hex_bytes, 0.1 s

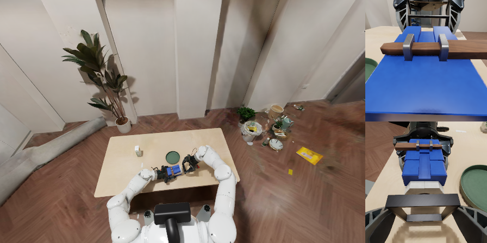R 16 1190 578, -66 73 -18, -28 -2 96, 68. L -77 1237 553, 90 36 26, 27 0 -96, 65. Camera 1257, 0 73 68, 100 0 0

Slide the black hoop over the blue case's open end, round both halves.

804802802800800800AA1800800800800800800B49
